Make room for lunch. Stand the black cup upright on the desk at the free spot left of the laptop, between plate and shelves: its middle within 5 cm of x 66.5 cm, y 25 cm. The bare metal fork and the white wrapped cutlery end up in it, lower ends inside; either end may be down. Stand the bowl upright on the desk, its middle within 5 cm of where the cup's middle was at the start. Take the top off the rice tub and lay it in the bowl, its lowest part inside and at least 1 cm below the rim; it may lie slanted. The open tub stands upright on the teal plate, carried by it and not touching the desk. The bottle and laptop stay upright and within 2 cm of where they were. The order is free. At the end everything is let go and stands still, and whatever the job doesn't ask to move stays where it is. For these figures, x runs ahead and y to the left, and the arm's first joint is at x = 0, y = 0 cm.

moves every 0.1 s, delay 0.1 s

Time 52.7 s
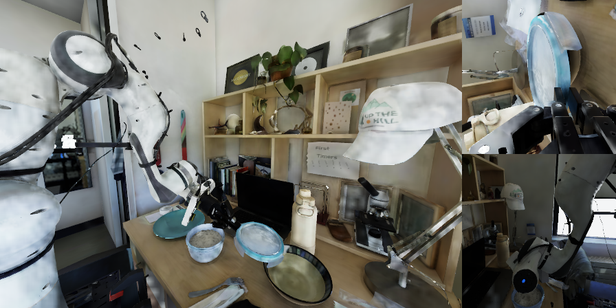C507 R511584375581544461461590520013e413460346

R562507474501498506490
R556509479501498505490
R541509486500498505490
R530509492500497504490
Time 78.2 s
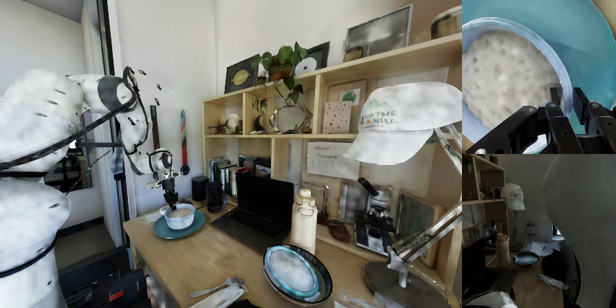C507 R418606449520596483425526560027e402468365

R496496499
R497496499
R497496499
R498496499
R498496499
R498496498
R499496498
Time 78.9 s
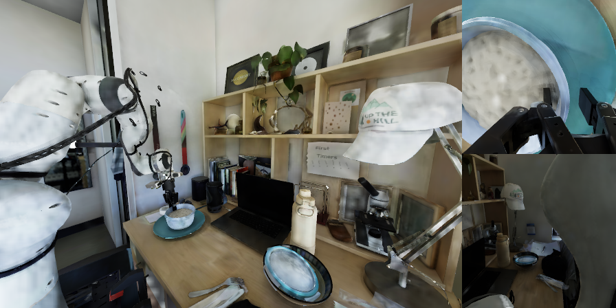C507 R418606449520596483425526560036e402469366

R499496498
R499496498
R499497497
R499498497
R499499497
R500500497
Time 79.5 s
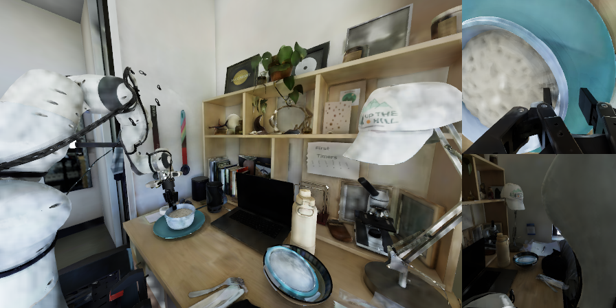C507 R418605449521596484425526560036e402468365

R500500497
R500501498
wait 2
R498492500
R496482502
R493466504
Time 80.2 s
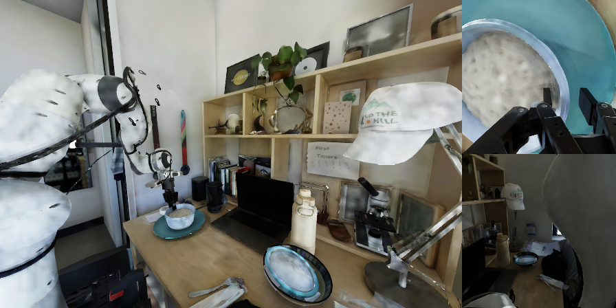C507 R417604449521596483425527560036e401468364

R491453507
R499454499500501503500
R509460491500501506500
R527476473499502510500
